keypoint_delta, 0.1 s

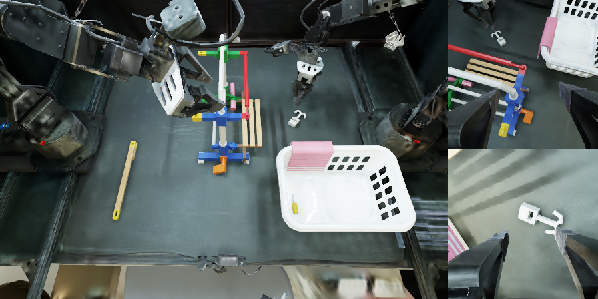R 201 600 503, -21 91 -35, 39 40 83, 45. L -28 367 329, 74 63 24, 33 -2 -94, 59. Camera 674, -2 87 50, 100 2 0

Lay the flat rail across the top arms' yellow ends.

R499493486512508503492503523 L500500500501500496499500504
